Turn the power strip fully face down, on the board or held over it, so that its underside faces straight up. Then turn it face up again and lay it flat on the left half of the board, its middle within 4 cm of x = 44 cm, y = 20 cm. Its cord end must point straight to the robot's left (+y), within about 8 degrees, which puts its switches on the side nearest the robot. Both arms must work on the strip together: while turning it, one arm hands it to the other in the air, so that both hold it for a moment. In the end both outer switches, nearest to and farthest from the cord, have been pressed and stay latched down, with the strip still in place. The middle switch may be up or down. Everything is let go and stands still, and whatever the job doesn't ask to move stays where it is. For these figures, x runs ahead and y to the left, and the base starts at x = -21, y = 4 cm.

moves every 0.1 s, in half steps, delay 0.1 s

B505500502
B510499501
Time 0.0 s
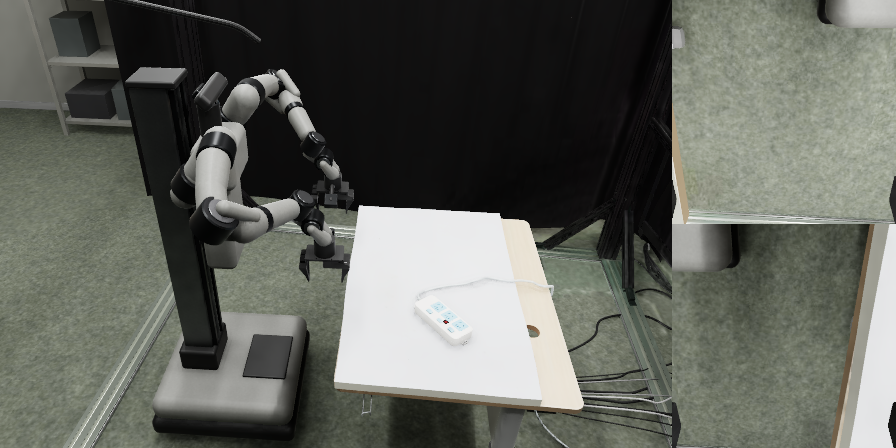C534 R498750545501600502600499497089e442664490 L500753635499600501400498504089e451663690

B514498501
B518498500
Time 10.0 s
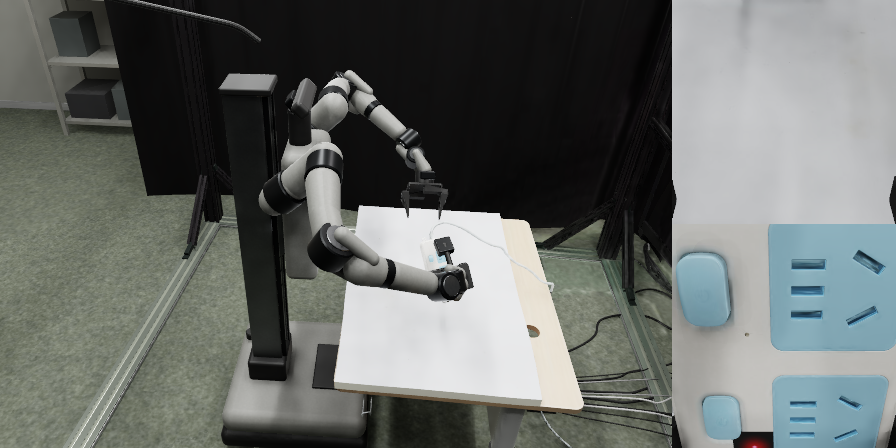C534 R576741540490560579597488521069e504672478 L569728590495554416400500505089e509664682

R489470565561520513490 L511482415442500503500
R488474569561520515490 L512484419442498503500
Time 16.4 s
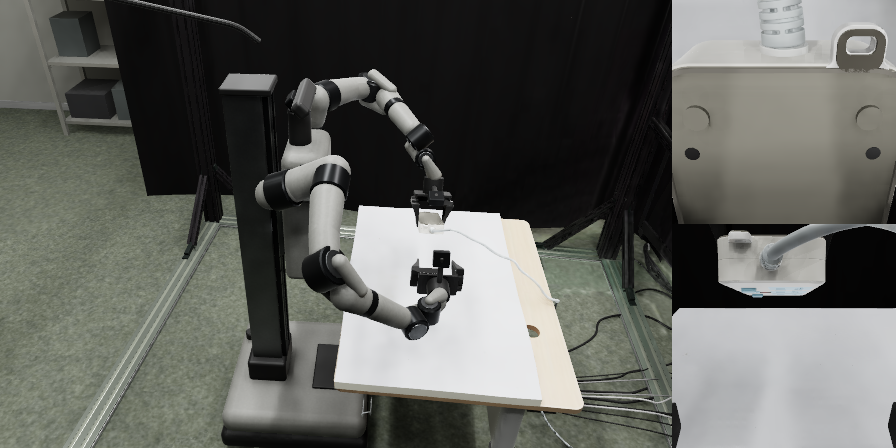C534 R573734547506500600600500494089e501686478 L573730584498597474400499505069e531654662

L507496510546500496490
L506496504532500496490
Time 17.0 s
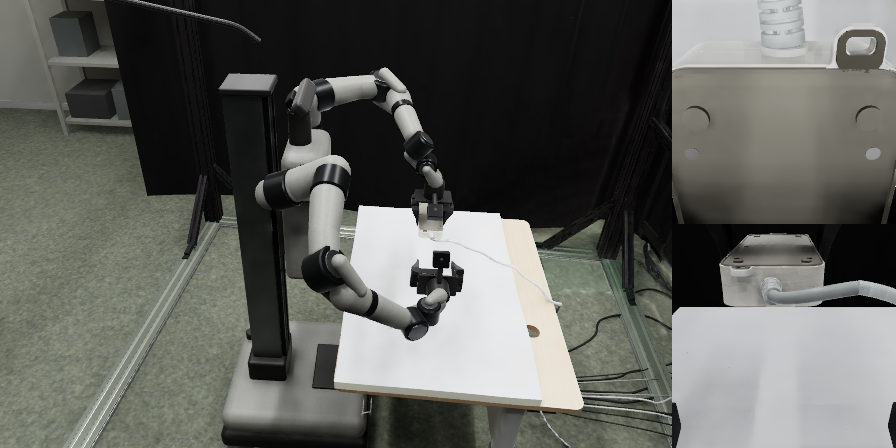C534 R573734547506500600600500494089e501686477 L572729583500600498400500507069e537649650

L507500510
L509500510
L506500508
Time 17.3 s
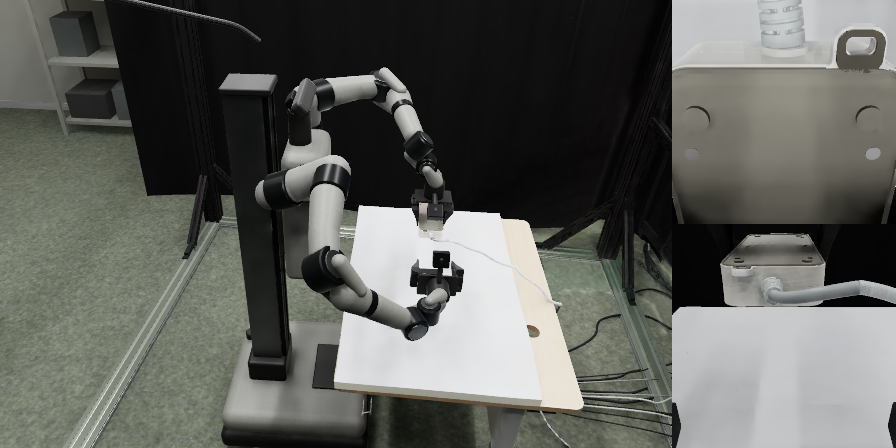C534 R573734547506500600600500494089e501686477 L573729584500600498400500507069e537649650

L504500506
L500500504
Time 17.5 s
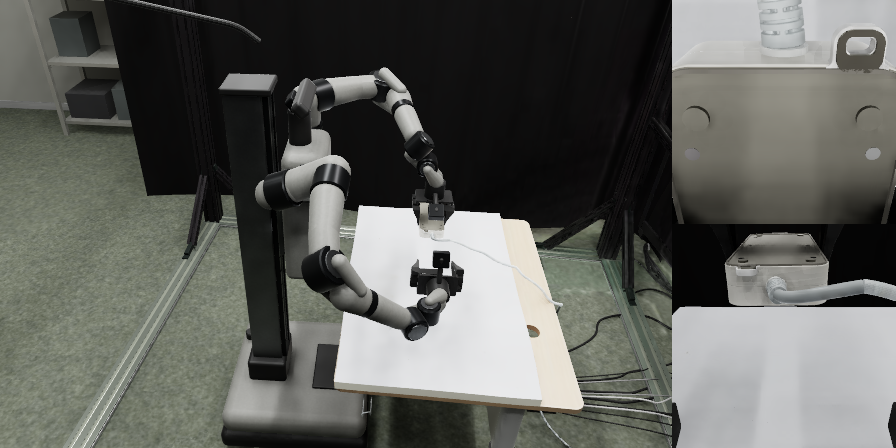C534 R573734547506500600600500494089e501686477 L573729584500600499400500506069e537649650

hold
hold
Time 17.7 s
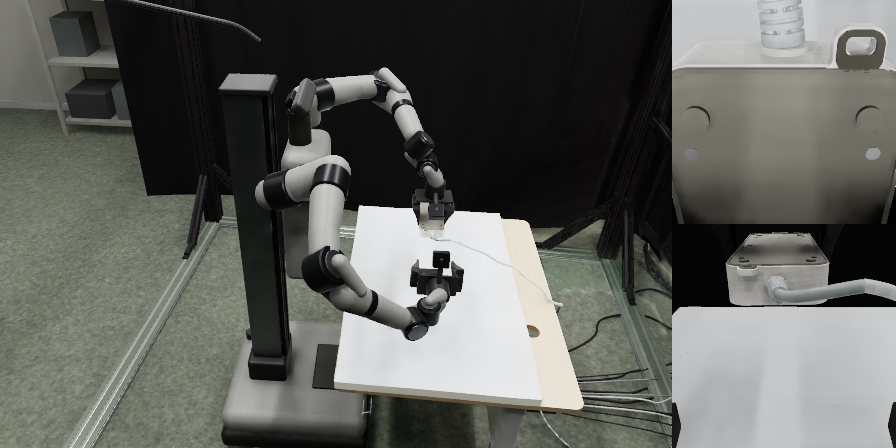C534 R573734547506500600600500494089e501686477 L573729584500600499400500506069e537649650

hold
L500500500494500500490
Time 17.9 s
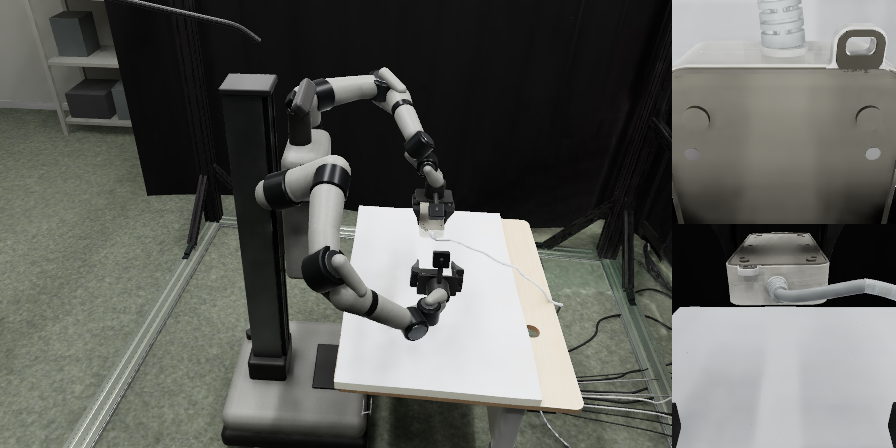C534 R573734547506500600600500494089e501686477 L573729584500600499400500506069e537649650

L500500498488500501490
L500500496472500501490
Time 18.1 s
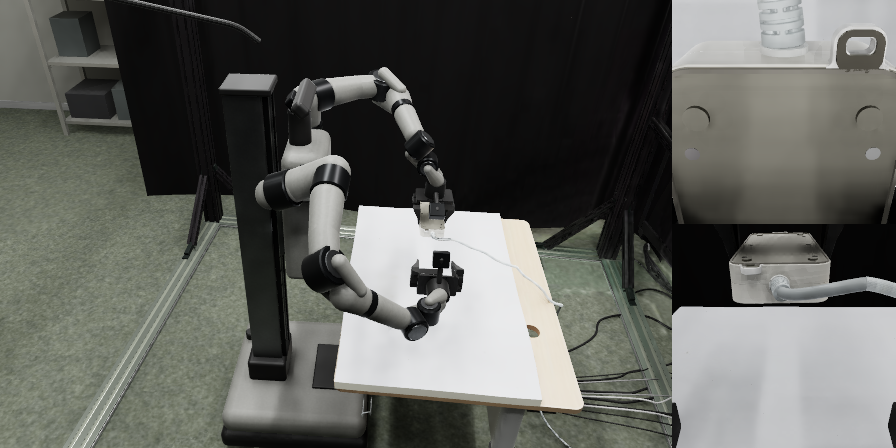C534 R572734547506500600600500494089e501686477 L574730586500600497400500505069e536650653

L497498490460502502490
L498500496448498505490
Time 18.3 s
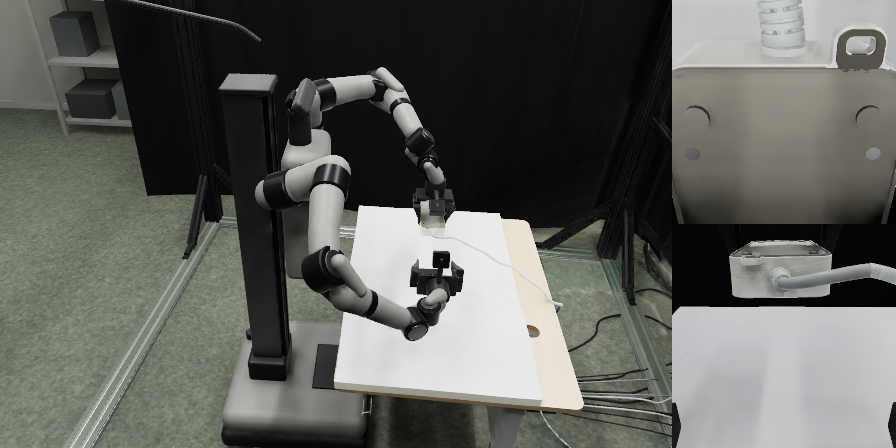C534 R572734547506500600600500494089e501686477 L574729584499599483400500506069e533652659

L500500498438498505490
R500500506 L498500500434498506490
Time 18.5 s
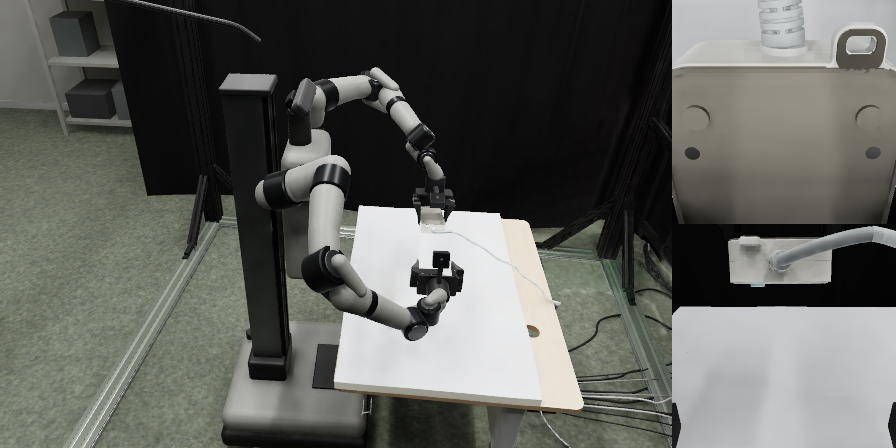C534 R572734547506500600600500494089e501686477 L574729583498592462400500507069e527655667

R501500510 L498500502436496505490
R502504528 L498498498436498505490
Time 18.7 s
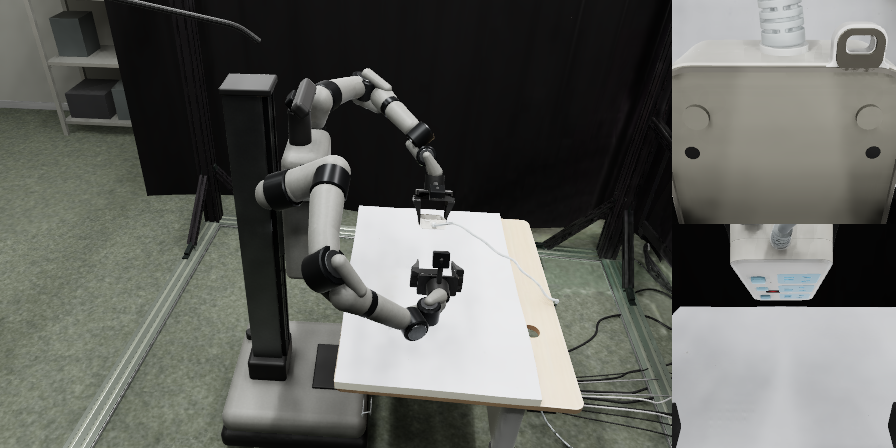C534 R572734547506500600600500494089e501686477 L574729584496581442400499506069e521659673

R502506544 L498496494434498504490
R501506564 L500496496434498506490
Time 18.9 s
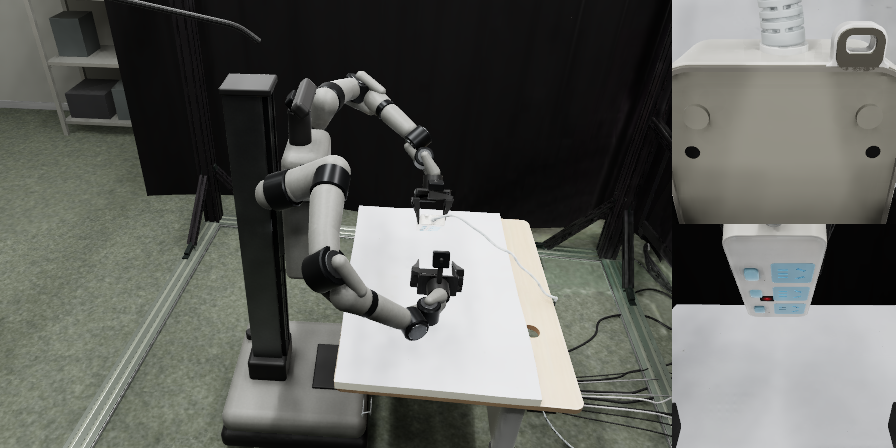C534 R573735548507501600600499493089e501686478 L573729583495570429400500507069e518662677

R498506576 L500498498434496506490
R502502580 L500498500434498506490
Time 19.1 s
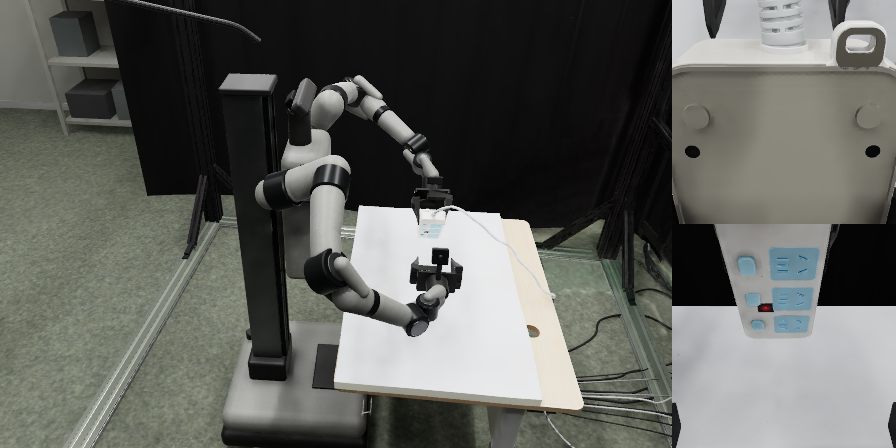C534 R573736556507501600600500493089e503689479 L574728582495547412400501506069e515668679

R502502580 L498494496434500508490
R502502572 L498492494442500505490
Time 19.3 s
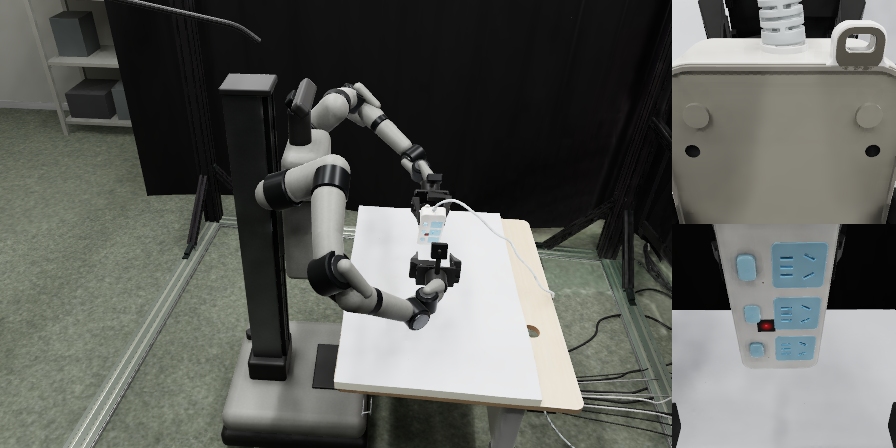C534 R574737561507501600600500493089e504691480 L574729583495532405400500505069e515673680

R499502564 L499490490450500503490
R500500546 L499488490464500502490
